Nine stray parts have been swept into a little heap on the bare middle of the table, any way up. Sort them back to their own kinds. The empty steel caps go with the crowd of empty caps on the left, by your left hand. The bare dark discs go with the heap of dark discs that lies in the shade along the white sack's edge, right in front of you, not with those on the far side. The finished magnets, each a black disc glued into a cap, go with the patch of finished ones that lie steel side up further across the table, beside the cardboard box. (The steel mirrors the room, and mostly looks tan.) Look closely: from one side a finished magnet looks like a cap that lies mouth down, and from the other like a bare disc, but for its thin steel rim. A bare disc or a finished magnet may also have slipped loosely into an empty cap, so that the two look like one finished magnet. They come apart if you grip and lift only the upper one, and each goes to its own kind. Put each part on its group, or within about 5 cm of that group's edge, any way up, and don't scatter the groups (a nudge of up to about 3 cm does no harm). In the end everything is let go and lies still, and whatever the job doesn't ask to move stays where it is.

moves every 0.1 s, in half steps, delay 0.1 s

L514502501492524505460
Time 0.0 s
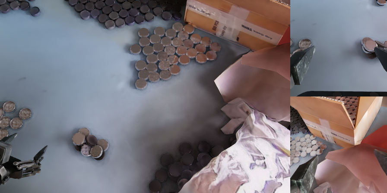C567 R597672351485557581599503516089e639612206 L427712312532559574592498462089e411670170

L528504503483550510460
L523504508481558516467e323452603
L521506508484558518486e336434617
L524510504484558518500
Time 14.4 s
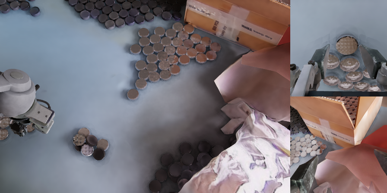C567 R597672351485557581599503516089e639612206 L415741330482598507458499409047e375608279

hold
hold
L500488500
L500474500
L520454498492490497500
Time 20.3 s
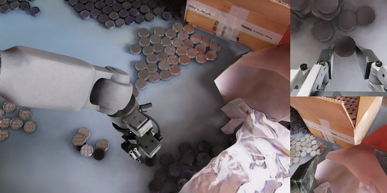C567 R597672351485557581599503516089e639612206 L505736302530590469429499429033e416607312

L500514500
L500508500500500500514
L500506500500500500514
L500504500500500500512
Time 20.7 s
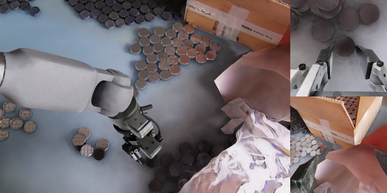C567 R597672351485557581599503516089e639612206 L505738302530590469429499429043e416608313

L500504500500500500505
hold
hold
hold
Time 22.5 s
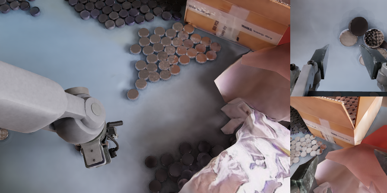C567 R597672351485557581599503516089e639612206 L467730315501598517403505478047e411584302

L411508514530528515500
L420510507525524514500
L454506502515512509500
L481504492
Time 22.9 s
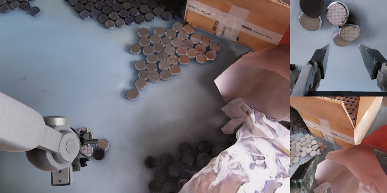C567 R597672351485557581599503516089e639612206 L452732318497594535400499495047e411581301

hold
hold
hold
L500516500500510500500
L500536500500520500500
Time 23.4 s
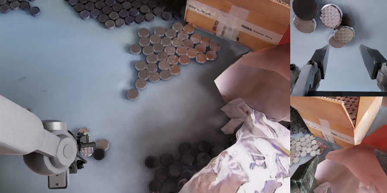C567 R597672351485557581599503516089e639612206 L453732318499593536400499498047e412582302

L494538501498514502500
L494528499
L500516502e486524505
L502510502e480520500
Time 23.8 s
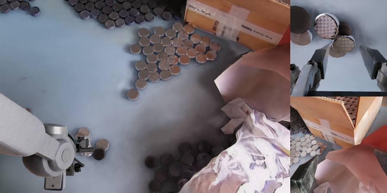C567 R597672351485557581599503516089e639612206 L452738318500594535400498505047e413586304

L502504502502498498480
L502500502502500498480
L500500500500500500485
L500500500500500500491
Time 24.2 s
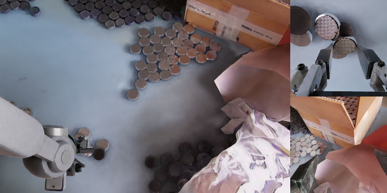C567 R597672351485557581599503516089e639612206 L452739318500593536400499504037e411588304

L500500500500500500491
L500500500500500500492
L500490500
L500482500
L499458506
L495442511
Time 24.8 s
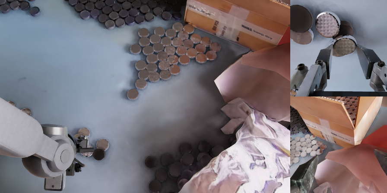C567 R597672351485557581599503516089e639612206 L452735317500594535400499504037e410584301

L489440529
L482450540e465458451
L487470531e475480470
L496488518
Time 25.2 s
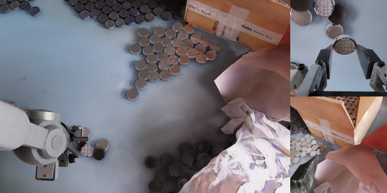C567 R597672351485557581599503516089e639612206 L449726323500594535400499504037e406576294

hold
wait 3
L473500516500508500490
L449500531500516500490
L416502548500520502490
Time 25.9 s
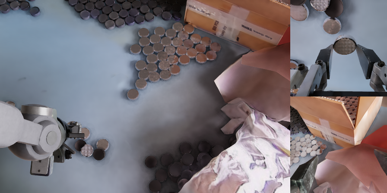C567 R597672351485557581599503516089e639612206 L446726325503594535401499511037e403575291

L405506555500522502490
L399520559502522502490
L403532557502522500490e467524491
L423548539500520502490e473540509
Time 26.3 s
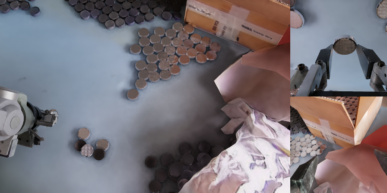C567 R597672351485557581599503516089e639612206 L429730335510594534405500530037e398575288

L444558527500518502490
L475552512498512500490
L485538507
L498522504
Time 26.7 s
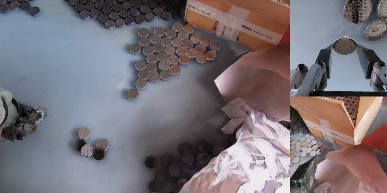C567 R597672351485557581599503516089e639612206 L421739339512594532407499538037e396582290

L500514502
L502506502500500498514
L502502502502500498512
L502502500502500500509
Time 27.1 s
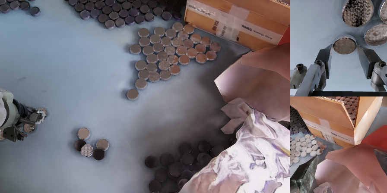C567 R597672351485557581599503516089e639612206 L421741339513594533407499538045e396584292

hold
L504502496
hold
hold
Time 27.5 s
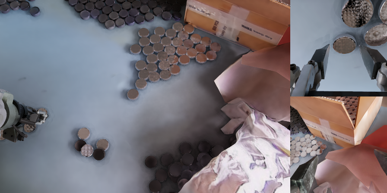C567 R597672351485557581599503516089e639612206 L421741339512594533407499538047e396583291

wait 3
L500486500
L500474500
L517458488496502502500
L536448473493506507500
L564456458493508509500
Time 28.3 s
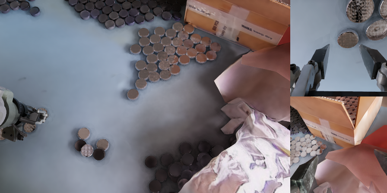C567 R597672351485557581599503516089e639612206 L425734336511595530408498540047e398578290

L581470446493508509500
L594484433491510507500
L594488433491510507500e536492519
L592496431491510507500e537502527
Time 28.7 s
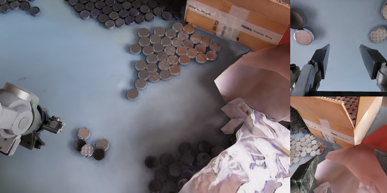C567 R597672351485557581599503516089e639612206 L441730326505597525411494544047e408573292

L592502431491510507500
L592506431491510509500
L592508433491510509500
L583510442491510507500
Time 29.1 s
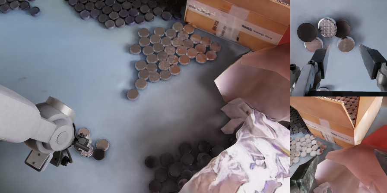C567 R597672351485557581599503516089e639612206 L458730313500598519414491549047e418574299

L572512451492510505500e545528536
L540506474496506502500e518522520
L515502487
hold
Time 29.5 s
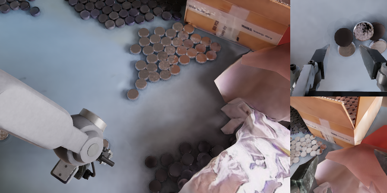C567 R597672351485557581599503516089e639612206 L467732307499599516416490553047e426579305

hold
L498520498503498510500
L498538498506498518500
L504538500503502510500e521554534
L502528502e482546518
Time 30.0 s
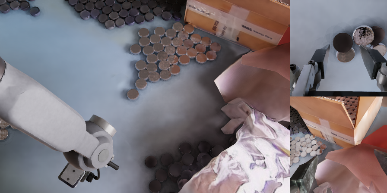C567 R597672351485557581599503516089e639612206 L467737307491598518417483553047e431583309

L498518502
L500510502
L500504504502500500480
L500502504502500500480e490508501
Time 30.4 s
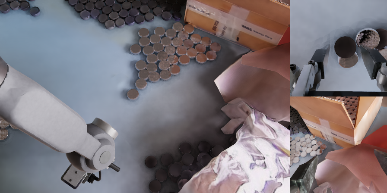C567 R597672351485557581599503516089e639612206 L467739307491598518417483553042e429588310

L500500502500500500485e488508501
L500500500498500500495
L500500502500500500495
L500500502500500500495
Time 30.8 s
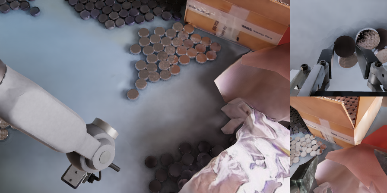C567 R597672351485557581599503516089e639612206 L466740307491598518417483553033e428588310

L500490500500500500505
L500482498
L504458496
L510440495e471462472
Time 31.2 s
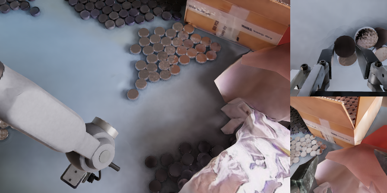C567 R597672351485557581599503516089e639612206 L466736306491598518417483553033e427586309

L527440491e482468480
L541452484
L529474487
L512490497
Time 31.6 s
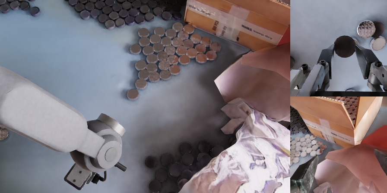C567 R597672351485557581599503516089e639612206 L472727304492598518417483553033e425581306

hold
hold
L527498487492488499500
L554500475484478499500
L576504475478472496500
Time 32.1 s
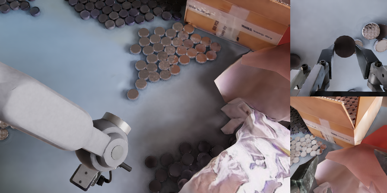C567 R597672351485557581599503516089e639612206 L476727301490599511412486546033e427583308

L580506475473468494500e509552527
L578514479473466494500e503566530
L578524475473464494500
L564540480476468496500
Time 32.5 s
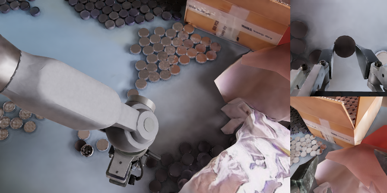C567 R597672351485557581599503516089e639612206 L491729294493599489403496525033e431592313

L551552487480472498500
L530548493488484499500e496576518
L514538499496494498500e485564511
L506522497
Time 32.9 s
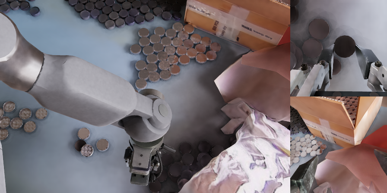C567 R597672351485557581599503516089e639612206 L498738292496598479401499514033e433603316

L502512498
L502506502500500500515
L502504500500500500515e486522501
L500502500500500500512e484520501
